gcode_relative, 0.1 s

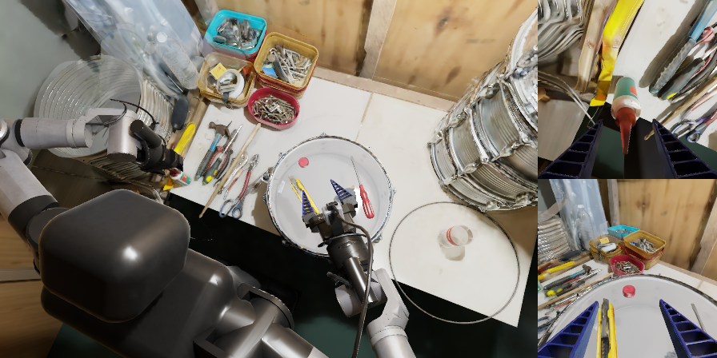R 339 -218 242, 71 67 -22, 68 -73 0, 78. L 257 256 127, 1 0 -100, 49 -87 0, 63. Camera 155 -273 1078, 19 22 -96, 37 -92 -14

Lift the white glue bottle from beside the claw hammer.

T1 G91 G1 X0.0 Y0.0 Z0.0 A0.0 B0.0 C0.0 S76.6
T2 G91 G1 X-0.8 Y-0.2 Z-10.5 A0.0 B0.0 C0.0 S63.4
